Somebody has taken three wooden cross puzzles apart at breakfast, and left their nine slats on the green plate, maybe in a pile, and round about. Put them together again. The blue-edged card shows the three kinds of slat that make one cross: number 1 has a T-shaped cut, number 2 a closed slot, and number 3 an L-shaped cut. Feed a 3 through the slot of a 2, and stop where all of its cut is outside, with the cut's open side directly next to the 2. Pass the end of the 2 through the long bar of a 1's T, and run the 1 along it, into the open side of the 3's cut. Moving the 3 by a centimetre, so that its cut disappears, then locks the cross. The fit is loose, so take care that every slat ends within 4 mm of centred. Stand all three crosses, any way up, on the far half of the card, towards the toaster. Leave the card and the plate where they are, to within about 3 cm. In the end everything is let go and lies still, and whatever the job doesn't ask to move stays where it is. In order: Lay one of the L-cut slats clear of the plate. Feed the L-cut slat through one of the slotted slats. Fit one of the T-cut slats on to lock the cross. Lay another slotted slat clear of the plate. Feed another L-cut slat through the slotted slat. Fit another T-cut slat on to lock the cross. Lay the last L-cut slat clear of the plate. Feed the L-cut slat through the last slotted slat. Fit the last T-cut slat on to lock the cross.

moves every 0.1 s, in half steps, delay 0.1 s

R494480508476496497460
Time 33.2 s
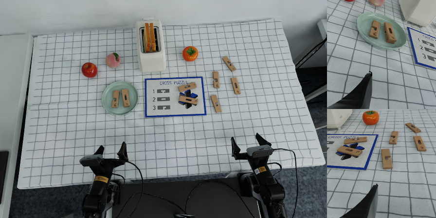C573 R581712286484540590599504516100 L446712276510543590593463508100

R485460515452494493460
R478448537438492490461
R475452557435490488480
R470478576431490486492
R467496590431490482500
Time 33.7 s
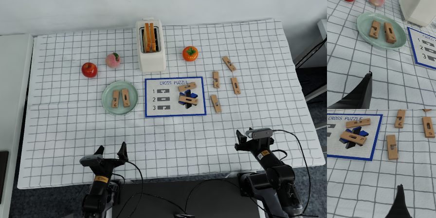C573 R577705293482569570598506518047 L446712276510543590593463508100

R462524600431490482500
R462544604433492480500
R460570598437494480500
R463586590441494479500
R465600578445494479500
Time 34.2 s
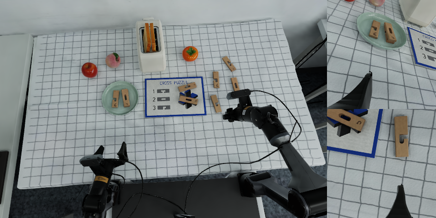C573 R569712313490596527598504522046 L446712276510543590593463508100

R470608568449494481500
R480596543463496486500
R489580523477496489500
R495546510488498493500
R500520504494498496500
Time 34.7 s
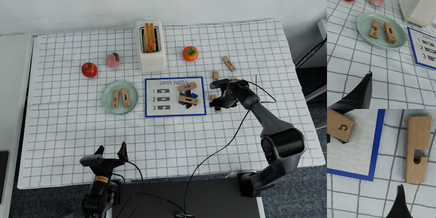C573 R564732324499600500597501523046 L446712276510543590593463508100

R500504504
R502500504
hold
hold
hold
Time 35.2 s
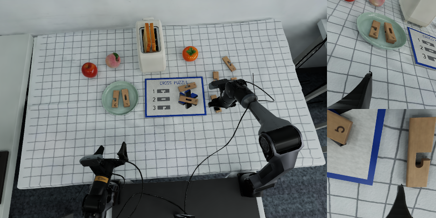C573 R564733325499600499597501524046 L446712276510543590593463508100

hold
hold
hold
hold
R498514504502500500500
R496526506
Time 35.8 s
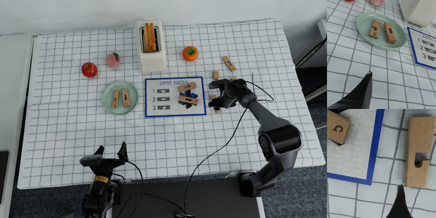C573 R564733325500600498597500524046 L446712276510543590593463508100

R496532506504500500500
R496532506
R498524504
R498520502
R500520500
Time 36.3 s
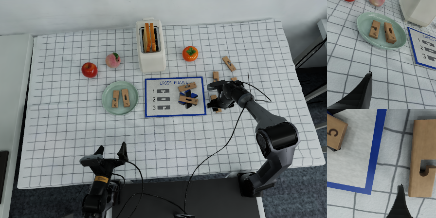C573 R563738325500600499597500525046 L446712276510543590593463508100

R500524500
R500524500504500500500
R500522500
R500516500
R500512500
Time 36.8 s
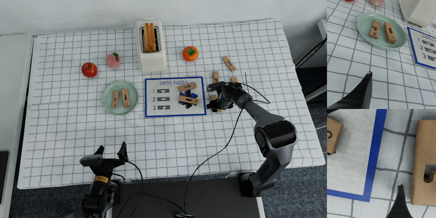C573 R563741325501600500597500525046 L446712276510543590593463508100

R500508498
R500506498
R500506498
R500506500
hold
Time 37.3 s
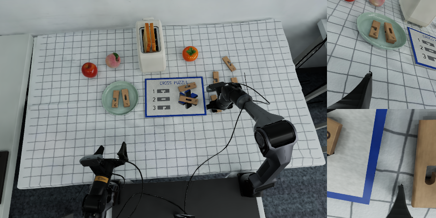C573 R563742325501600500597499525046 L446712276510543590593463508100

hold
hold
hold
hold
R500500500498500500460
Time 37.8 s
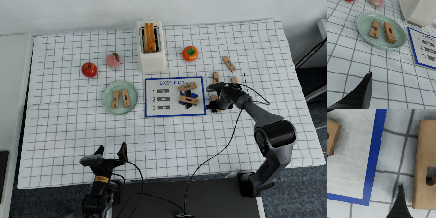C573 R563742325500600501597500524046 L446712276510543590593463508100

R500500500498500500460
R500500500500500500469
R500498500500500500473
R500498500500500500473
R500498500500500500473
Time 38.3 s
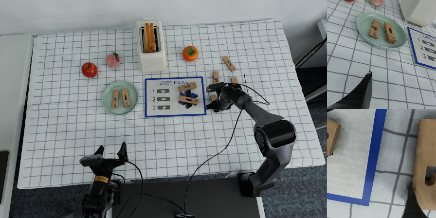C573 R563742325500600500597500524028 L446712276510543590593463508100

R500468500
R500438500
R476424497500506500490
R452422491500514502490
R456444492502514502490
R447466485500520502490
R435482480500524502490
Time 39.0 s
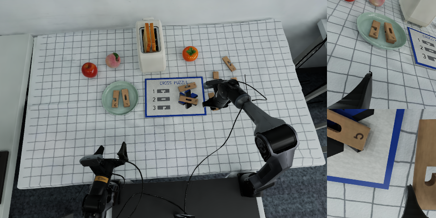C573 R557732324500600499598500519028 L446712276510543590593463508100

R421488475500530502490
R441492481500522502490
R443496477500522502490
R437498472500524500490
R426498466498528500490
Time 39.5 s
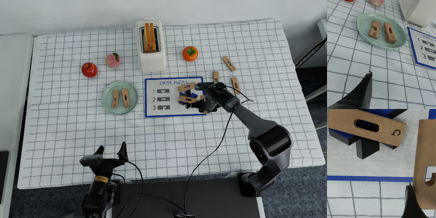C573 R544731320499600500600501504028 L446712276510543590593463508100

R443496475500522500490
R448496471498522500490
R444496465498524500490
R432498458498528500490
R448498467500520500490
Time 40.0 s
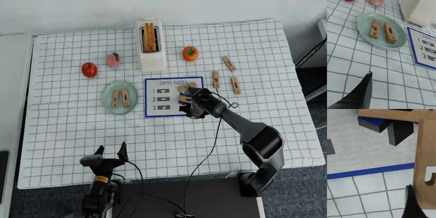C573 R530731313499600499599501487028 L446712276510543590593463508100

R450498463500520500490
R448498457500522500490
R439498450500528500490
R454496461500522500490
R456498457498522500490
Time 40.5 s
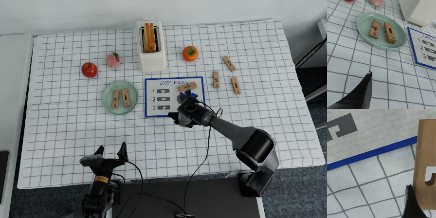C573 R518732304499600499596501472028 L446712276510543590593463508100

R455498451498522500490
R451500445498526500490
R459498454500520500490
R472512466500516498490
R481520477500512498490
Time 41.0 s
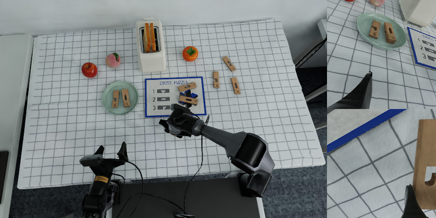C573 R509733294499600498591501459028 L446712276510543590593463508100

R485526483500510500490
R487520489502506500490
R492520496
R498520498
R502522500
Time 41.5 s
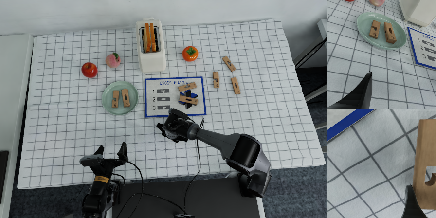C573 R507737291500600498589499454028 L446712276510543590593463508100

R502522500
R502520500
R502520500
R502516500
R502512500
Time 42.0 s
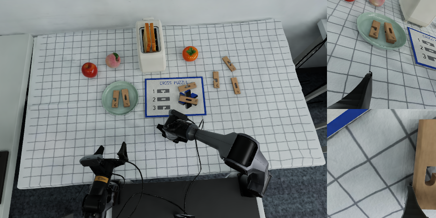C573 R507741291500600498589499454028 L446712276510543590593463508100

R500506500
hold
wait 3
R502500500500500502519
R502500500500500500519
R502500500500500500515
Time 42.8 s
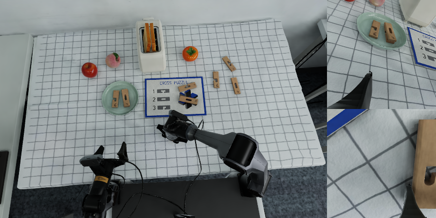C573 R507742291500600499589499454037 L446712276510543590593463508100

hold
hold
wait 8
R500460502
R500422502
R505416522500476502500
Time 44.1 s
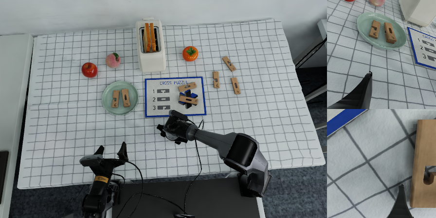C573 R507740291500600499589500454045 L446712276510543590593463508100

R512430541500454504500
R521460557500434504500 L524486507482514503460
R524480563498428504500 L547472515466528506460
R526488566500424504500 L573464528455540509460
R526492566502424504500 L586466539451544513480
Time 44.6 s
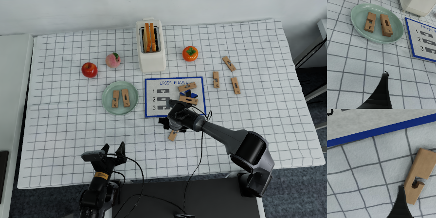C573 R510730301497600499599502488045 L450709278516554583594466504060

R528496564502422504500 L600486546451544517492
R530500564502422504500 L605500550453540523500
R533500562504422504500 L612518546458538526500
R535500562504422504500 L614528541462536528500
R537500562506422504500 L614542531468532528500
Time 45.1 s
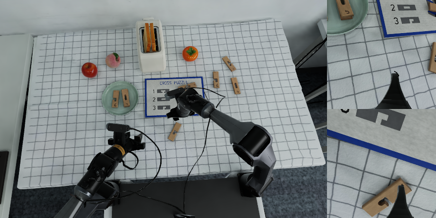C573 R517729314495600499591505540045 L471708287528581552596477483046

R537498562508424504500 L613552522472530528500
R541498562510424505500 L611564512476528529500
R541498562510424505500 L608566506478528529500
R543498561512424505500 L604574496480526527500
R545498559512424503500 L599578488484526527500
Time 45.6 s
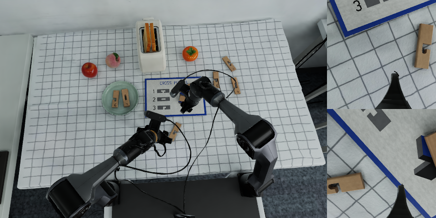C573 R527728327492600501558504581045 L494720290519594529593492465046

R537510550510436503500 L571574486489518521500
R530522540508448502500 L545564489493512516500
R515520525504468502500 L518538495498504508500
R501512516504484504500 L512514501
R496506508502494504500 L510500503
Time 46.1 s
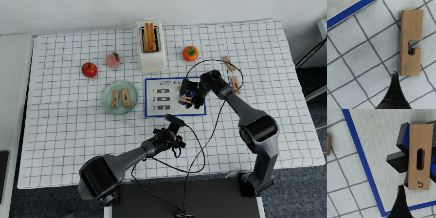C573 R535731334490599502524500597045 L505733288509598520589501455046

R494504506 L508498502
R494504504 L508498502
R496504504 L508498502
R496504502 L506498502
R498504502 L504500502
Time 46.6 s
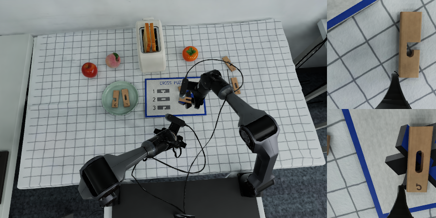C573 R534731335489599503522500597045 L505733288510597521589501455046

hold
hold
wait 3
R500514502 L498514502
R500526504504500502500 L498526502
R500534502 L496532502498502500500
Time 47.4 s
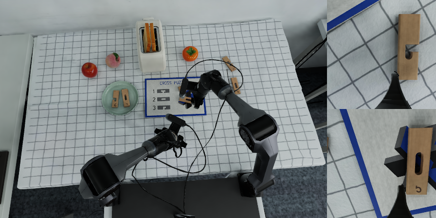C573 R534732335488599503523499597045 L506734289510597521589500455046

R500532500 L492534500
R500522500 L488526499
R500516500 L488522497
R500516498 L486522497
R502520498 L486524497
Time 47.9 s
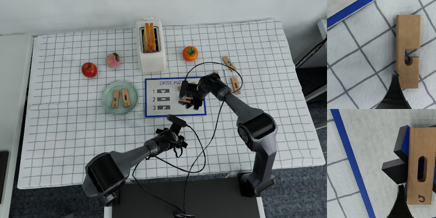C573 R534737336487599505523498597045 L507738289512597521589499454046

R502522496 L486526497
R502520498500500500500 L486526497
R500514498 L486520497
R500508498 L486514499
R500504496 L486508499
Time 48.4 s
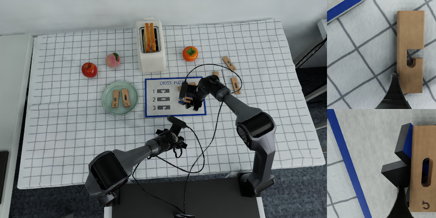C573 R534740336487599505523498597045 L507741289512597521588499453046

R502502496 L486508499
R500502496 L486508497
L486508497
L488506497
L492504500
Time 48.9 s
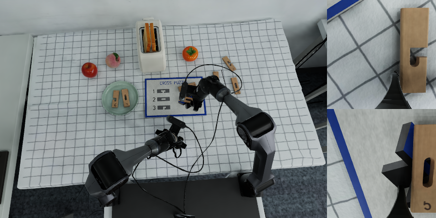C573 R534741336487599505523498597045 L506742289511597521589500454046

L496502500
hold
hold
hold
R500500500500500500460 L500500500500500500460
R500500500500500500460 L500498500500500500460
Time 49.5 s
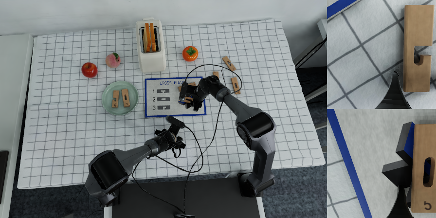C573 R534741336487599505523498597038 L506742289510597520589500454038

R500500500500500500469 L500500500500500500469
R500500500500500500473 L500500500500500500472
R500500500500500500473 L500500500500500500472
R500500500500500500473 L500500500500500500472
R500468500 L500470500
R500436500 L500442500
R505406514514494501490 L496412506502510498490
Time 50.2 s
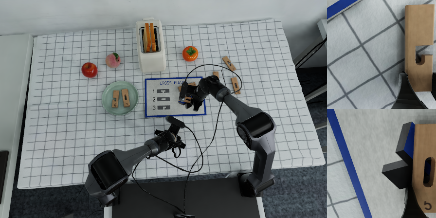C573 R534740336487599505523498597028 L505741289510597520589500454028

R508386531528490502490 L495394512502520496490
R515384549548480499490 L489394521508540492490
R521386561562472496490 L484396527513556489490
R520384565572468494490 L480400529519564489490
R519382561574466494490 L482400527523568487490
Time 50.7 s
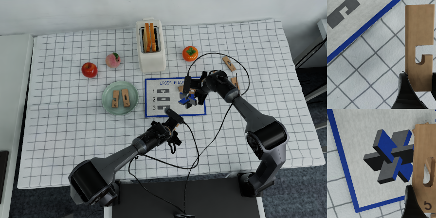C573 R536720342485595527513475596028 L502723293517596522577500436028

R513376549575466492490 L483400525529568488490
R510368537577466490490 L483398523533568488490
R507364522577466488490 L483398519537564490490
R501364512575464488490 L485398517541562490490
R494366500575462488490 L483398513544560493490
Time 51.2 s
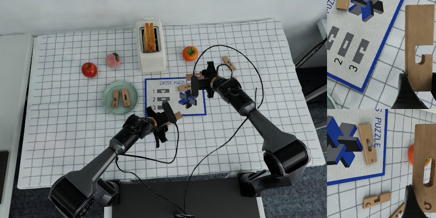C573 R539697350479573565490432573028 L496706299535590528541512410028

R491368489575462488490 L483398511548558495490
R483372475573460488490 L484398507552556497490
R478376463573458488490 L484398503554554499490
R469384446571454486490 L484398501556550501490
R466392436569452488490 L484398499558548501490
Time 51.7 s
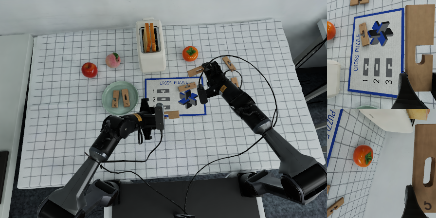C573 R537675347463539584469409528028 L491689302549578539505542409028

R459406418565448488490 L492426496540532500490
R450420401561444487490 L502452494522518497490
R449446379551440489490 L506472494506508496490
R448466365545438489490 L506480496502504494490
R452490355535438488490 L506480496502502494490
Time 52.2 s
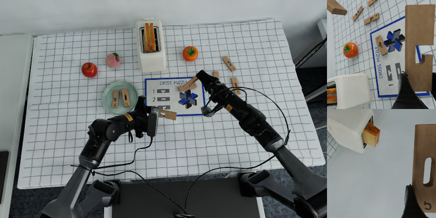C573 R528660328434510574460411477028 L489680303555571545489559420028

R456506351529438486490 L508482496502502494490
R464522354523440485490 L506484496
R468532356519442485490 L504488496
R467532406511458489490 L502494496
R461528454506472492490
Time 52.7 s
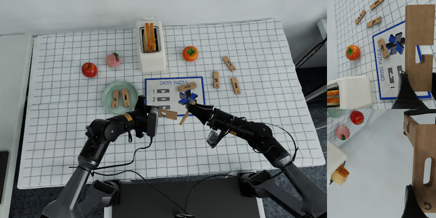C573 R520664300410508543468422447028 L490678303557569545490560421028

R471514486504486496490
R484508499502494498490
R494498502
R496494500
R496494500
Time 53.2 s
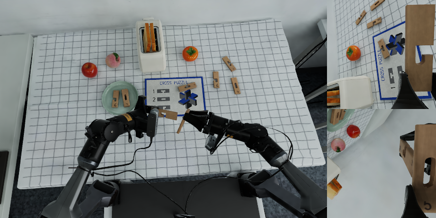C573 R516667296407510535470424442028 L490678302557569545490560421028

R496494500
R496494502
R498496502
R498496502
R500496500
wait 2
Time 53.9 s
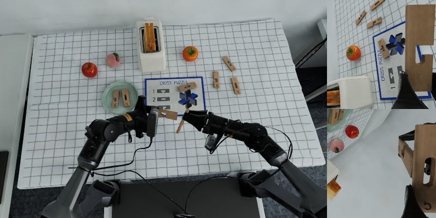C573 R516667297407509535471424442028 L490678302557569545490560421028

hold
L508492494502504498490
L515482489502508496490
L521484487502506496490
L527488486502506498490
L523494491
L514498501
L510500507
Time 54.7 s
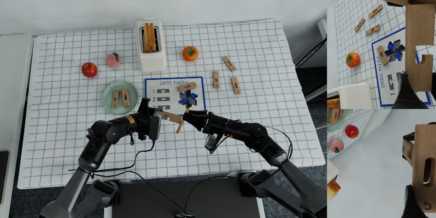C573 R516667297407509535471424442028 L493676300560568543488561422028

L510502507
L510506505
L510508505
L512512507
L512514505
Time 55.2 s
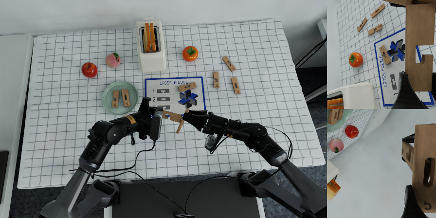C573 R516667297407509535471424442028 L494676301559567545488563423028

L510514499498498502490
L504512492500498504490
L501510488502496508490
L497506486503498510490
L497506488502498508490
